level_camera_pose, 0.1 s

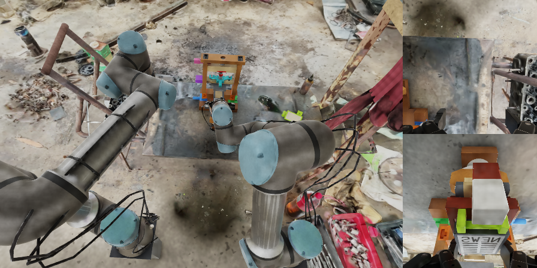R 109 875 747, 5 65 76, -100 1 6, 60. L -187 711 635, 1 98 20, -100 1 3, 82. Camera 1015, 2 84 54, 100 -2 0
R527719437505565576400501506060 L453678409501598520400501503082

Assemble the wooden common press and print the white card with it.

R527720437505565576400501506019
